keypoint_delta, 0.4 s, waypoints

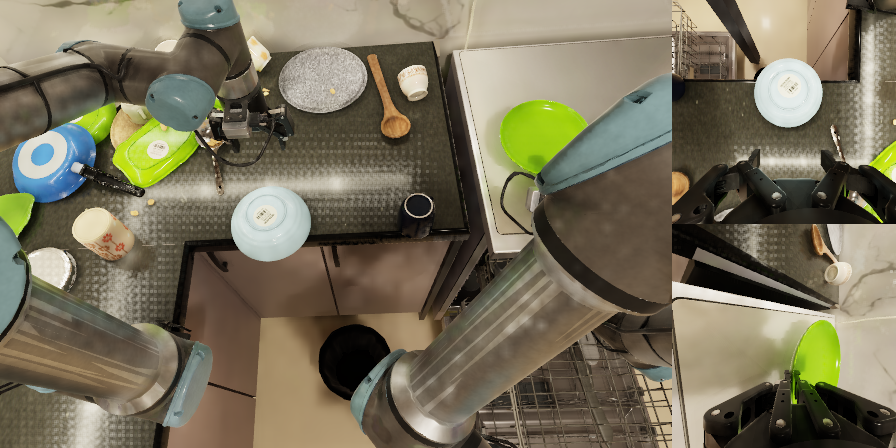R 385 747 472, 5 65 76, 3 -76 65, 7. L -198 668 509, 0 100 -1, -100 0 -3, 88. Camera 794, -6 89 45, 100 7 0

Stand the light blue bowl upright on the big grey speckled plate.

R501517506497519477498531475 L500500500505500500496500500
